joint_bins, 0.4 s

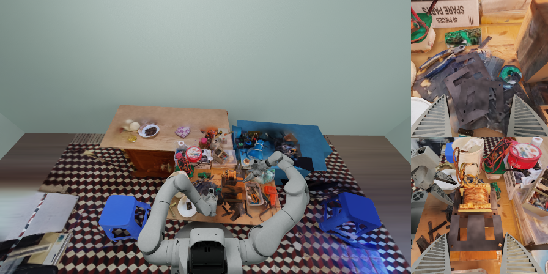R joints 60 -56 -149 -62 63 18 68, 533 -312 276, 3 57 -82, 100 -9 -2, 100. L joints -42 -7 144 -111 -157 -44 52, 439 -45 85, 54 -1 -84, -8 -100 -4, 113. Camera -69 18 1460, 65 -2 -76, -1 -100 2

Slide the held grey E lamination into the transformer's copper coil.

131 129 127 121 127 124 123 205 128 128 128 128 128 128 128 242
